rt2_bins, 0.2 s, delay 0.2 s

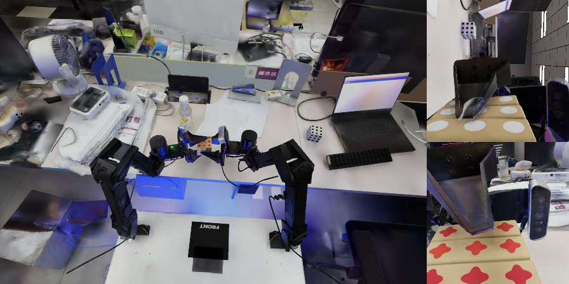R 316 40 153, 0 100 -1, 100 -1 -7, 57. L 320 40 161, 33 -94 -1, 1 -1 100, 87. Camera -182 0 941, 55 0 -83, 5 -100 3

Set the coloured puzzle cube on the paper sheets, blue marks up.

0 128 114 126 127 129 127 208 125 136 128 128 128 128 0
